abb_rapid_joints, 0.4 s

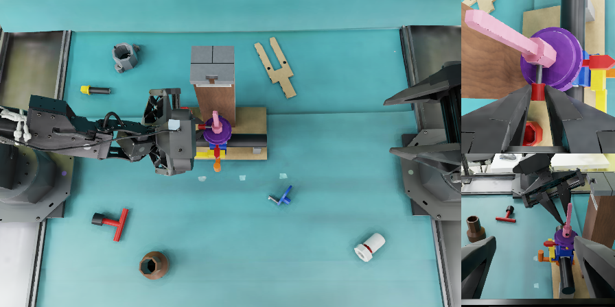R joints -1 -64 53 1 21 0, -1 -213 346, 1 99 -17, 100 -1 -1, 61. L joints 0 -10 40 51 25 -33, 70 70 148, 33 -63 -70, -91 -2 -42, 10. Camera -158 -3 784, 26 2 -96, 0 -100 -2
T_ROB_R: MoveAbsJ [-1.2,-64.1,53.4,1.5,20.9,-0.4], vmax, fine, tool0;
T_ROB_R: g_MoveTo 61.1;
T_ROB_L: MoveAbsJ [0.0,-9.7,40.2,51.1,25.1,-33.4], vmax, fine, tool0;
T_ROB_L: g_MoveTo 9.7;

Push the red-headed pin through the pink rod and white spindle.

T_ROB_R: g_MoveTo 60.2;
T_ROB_L: MoveAbsJ [-0.4,-7.8,38.1,50.4,25.7,-32.2], vmax, fine, tool0;
T_ROB_L: g_MoveTo 0.0;
